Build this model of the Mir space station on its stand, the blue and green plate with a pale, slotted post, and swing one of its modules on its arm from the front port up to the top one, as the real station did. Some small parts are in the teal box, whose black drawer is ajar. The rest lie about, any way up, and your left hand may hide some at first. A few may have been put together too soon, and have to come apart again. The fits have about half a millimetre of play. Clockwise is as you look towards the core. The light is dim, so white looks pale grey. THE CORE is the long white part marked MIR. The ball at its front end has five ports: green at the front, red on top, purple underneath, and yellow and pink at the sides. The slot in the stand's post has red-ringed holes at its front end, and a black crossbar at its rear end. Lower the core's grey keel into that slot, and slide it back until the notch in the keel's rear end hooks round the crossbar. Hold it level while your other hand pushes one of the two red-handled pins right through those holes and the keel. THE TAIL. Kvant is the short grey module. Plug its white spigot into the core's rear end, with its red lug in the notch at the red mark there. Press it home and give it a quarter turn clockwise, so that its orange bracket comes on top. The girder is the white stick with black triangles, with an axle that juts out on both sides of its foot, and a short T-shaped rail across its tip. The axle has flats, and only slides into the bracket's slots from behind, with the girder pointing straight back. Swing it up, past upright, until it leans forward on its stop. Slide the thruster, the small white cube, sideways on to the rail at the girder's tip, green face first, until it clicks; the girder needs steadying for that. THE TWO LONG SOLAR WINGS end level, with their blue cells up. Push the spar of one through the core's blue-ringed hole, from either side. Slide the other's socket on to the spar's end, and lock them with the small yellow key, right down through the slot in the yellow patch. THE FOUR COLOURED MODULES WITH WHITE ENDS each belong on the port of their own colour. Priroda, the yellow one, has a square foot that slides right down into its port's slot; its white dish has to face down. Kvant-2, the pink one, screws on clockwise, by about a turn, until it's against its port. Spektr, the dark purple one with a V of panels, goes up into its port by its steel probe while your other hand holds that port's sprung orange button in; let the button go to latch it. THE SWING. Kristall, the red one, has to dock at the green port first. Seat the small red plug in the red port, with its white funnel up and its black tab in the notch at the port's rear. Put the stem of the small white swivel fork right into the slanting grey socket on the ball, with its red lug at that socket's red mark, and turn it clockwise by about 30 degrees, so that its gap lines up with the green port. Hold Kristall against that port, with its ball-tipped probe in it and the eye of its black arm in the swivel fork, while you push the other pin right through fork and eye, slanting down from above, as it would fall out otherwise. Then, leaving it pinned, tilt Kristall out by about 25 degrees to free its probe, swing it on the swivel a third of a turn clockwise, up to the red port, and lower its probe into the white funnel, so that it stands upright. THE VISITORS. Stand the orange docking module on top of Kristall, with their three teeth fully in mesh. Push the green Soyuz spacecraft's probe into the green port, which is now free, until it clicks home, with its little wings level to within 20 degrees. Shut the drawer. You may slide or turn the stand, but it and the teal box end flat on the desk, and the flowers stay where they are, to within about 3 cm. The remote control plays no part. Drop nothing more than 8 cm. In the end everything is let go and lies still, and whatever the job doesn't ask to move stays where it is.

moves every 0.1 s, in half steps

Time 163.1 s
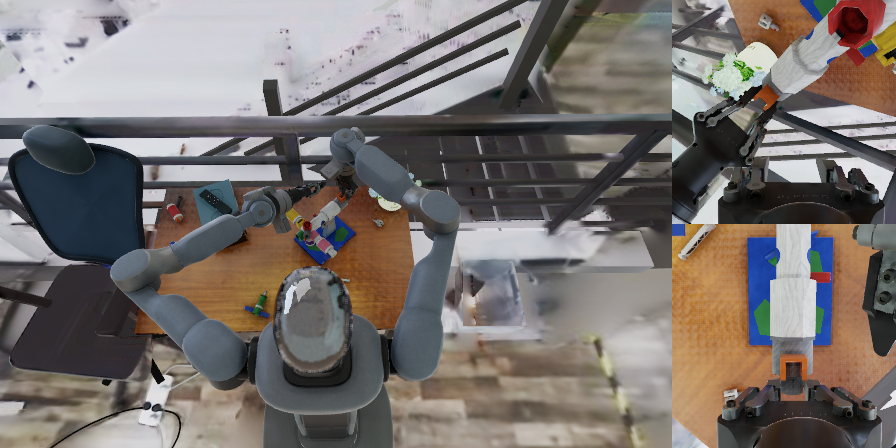C561 R510801442504600502430501571024e569721374 L487780445556551566422558521052e372740342

hold
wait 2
R498500498500502502514
R498500498500502502512
R498500498500500500510
hold
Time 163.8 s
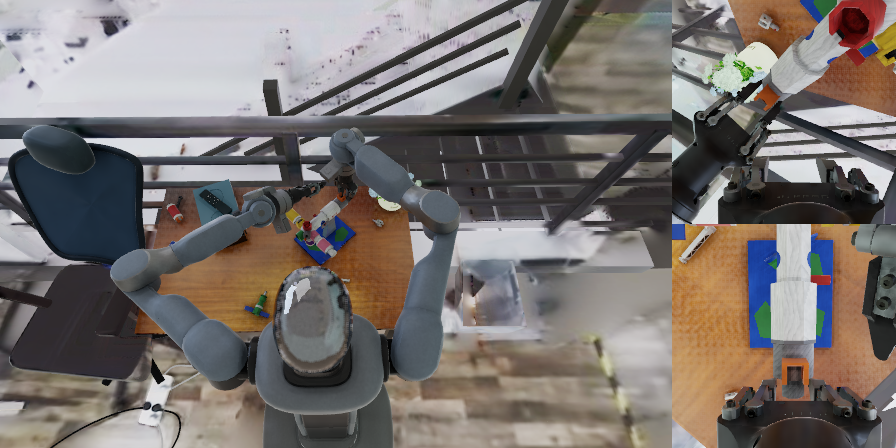C561 R509801441503600502430501572034e569720375 L487780445556551566422558521052e371740342

hold
hold
hold
R502476502 L471506493499506512468
R500452502 L441510485495512524468
R498456504 L446504494498508520477
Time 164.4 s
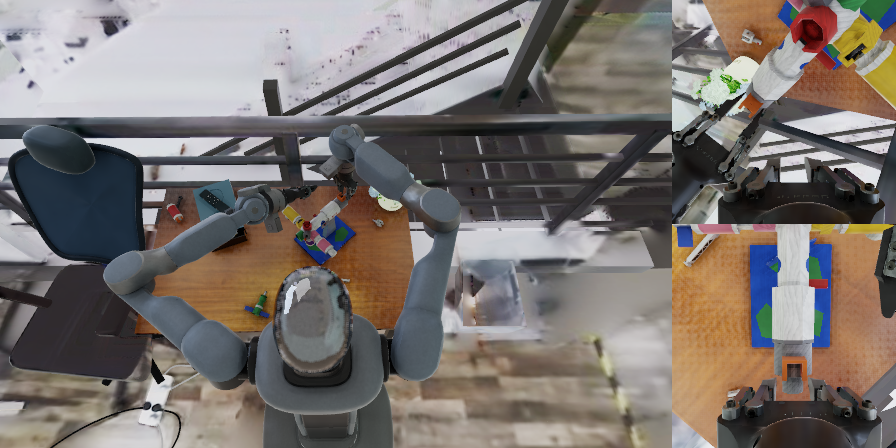C561 R509796441503600502430501572034e569717374 L481781443554557562418551525024e369737339

R502456504 L446506494498510520494
R502452500e493442493 L435514486497514526500
R502454504 L444504497500508520500
R503456508 L448506494498510518500
R502452502 L437514487495514524500
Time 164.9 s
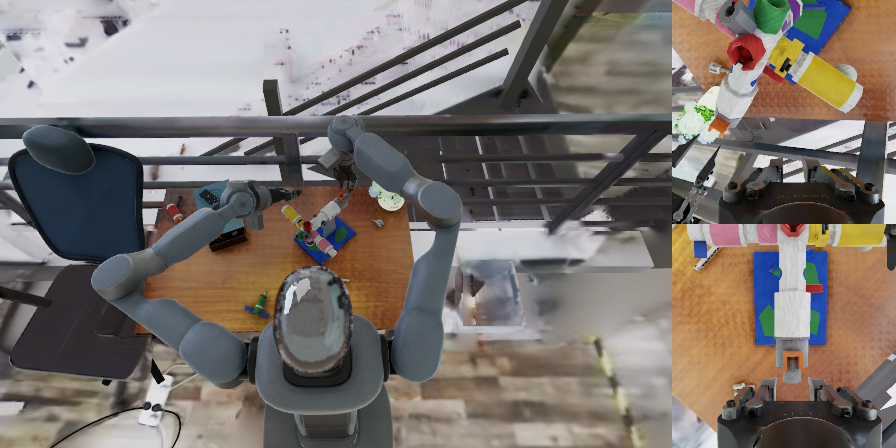C561 R508786440504600501430501572034e567706373 L467783439548569554413535534021e366732335

R502456504e487448490 L442508495498508518500
R504448504 L454504495496510516500
R504434504 L447510488496514520500
R499424506e474428479 L440506495498512520500
R503426506 L445510492496512518500e495420487
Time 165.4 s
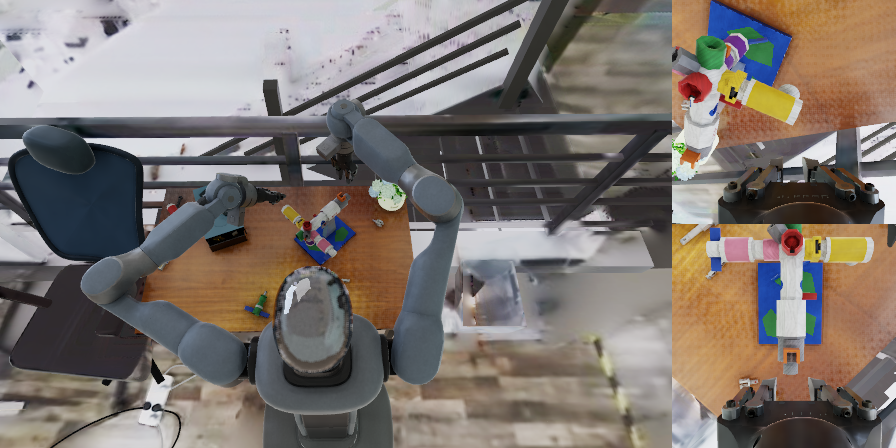C561 R508771440503600501430502572034e563692369 L455786436543578547413522543021e364726331

R503424506 L443506491496512518500
R502422504 L432504494496512520500
R505450507 L458502499497506512500e511424495
R508472481502512504500 L454502499498508516500
R506484450499520510500e540458464 L441508489495518522500
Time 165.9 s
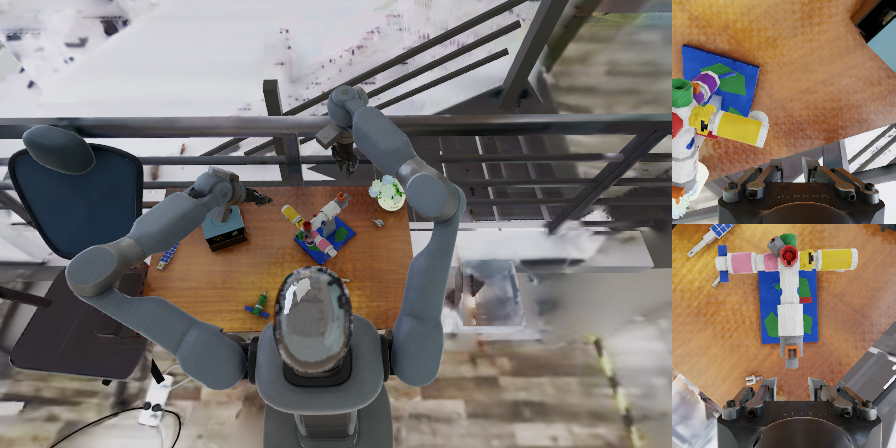C561 R508759437501600501435500576034e560679363 L443788433536585539416511553021e365706329

R503484456499514508500e530458465 L445506492496512518500e521428496
R505512456500512504496 L446502496496510516500e521440496
R504540450499518508500 L447504492494514515500
R505550440497518510500 L438506493494514517500
R503550438497516510500 L443510491494514517500e522458503
